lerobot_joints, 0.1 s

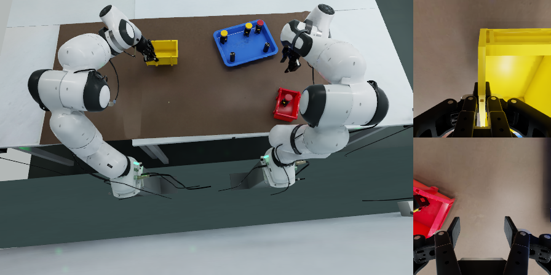R joints -20 -15 8 -140 13 123 -116, 436 -461 133, -5 15 -99, 99 16 -2, 62. L joints -43 8 26 -120 -35 128 -79, 548 211 106, -1 -41 -91, 100 -3 0, 10. Camera -243 -16 1138, 30 -2 -95, -6 -100 0
{"right_j1.pos": -19.6, "right_j2.pos": -14.6, "right_j3.pos": 7.8, "right_j4.pos": -139.8, "right_j5.pos": 12.5, "right_j6.pos": 122.7, "right_j7.pos": -115.8, "right_grip.pos": 70, "left_j1.pos": -43.1, "left_j2.pos": 8.3, "left_j3.pos": 25.6, "left_j4.pos": -120.5, "left_j5.pos": -35.2, "left_j6.pos": 127.7, "left_j7.pos": -79.2, "left_grip.pos": 11}

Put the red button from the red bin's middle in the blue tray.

{"right_j1.pos": -20.6, "right_j2.pos": -32.6, "right_j3.pos": 0.6, "right_j4.pos": -155.7, "right_j5.pos": 17.8, "right_j6.pos": 117.5, "right_j7.pos": -121.8, "right_grip.pos": 71, "left_j1.pos": -43.8, "left_j2.pos": 16.2, "left_j3.pos": 23.6, "left_j4.pos": -110.5, "left_j5.pos": -39.9, "left_j6.pos": 128.6, "left_j7.pos": -87.1, "left_grip.pos": 0}
